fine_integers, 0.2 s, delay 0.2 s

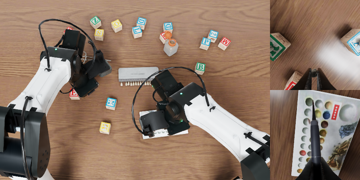R 233 -86 63, 2 8 -100, 94 34 5, 8. L 350 160 76, 9 -21 -97, -82 -57 5, 8. Camera 21 36 910, 35 -2 -93, -1 -100 2
23288,-8595,6303,-17870,-25442,-1196,820,35042,16025,7598,26520,-13684,2701,821

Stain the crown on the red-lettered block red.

23286,-8592,6305,-17869,-25441,-1197,0,34891,22628,6036,27150,-14765,1279,0
